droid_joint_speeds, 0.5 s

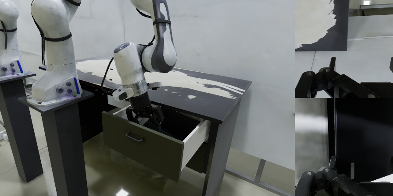R joints -46 35 -20 -141 132 163 -24, 99 -637 238, 16 -24 -96, 15 -95 26, 88. L joints 2 -63 8 -161 5 127 5, 349 309 717, 49 0 -87, 0 100 1, 88. Camera -475 -1017 665, 76 52 -39, 57 -82 3

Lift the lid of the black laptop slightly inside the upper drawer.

[0.05, 0.02, -0.03, -0.04, 0.11, -0.05, -0.08, 0.00, 0.00, 0.00, 0.00, 0.00, 0.00, 0.00, 0.00, 0.00]
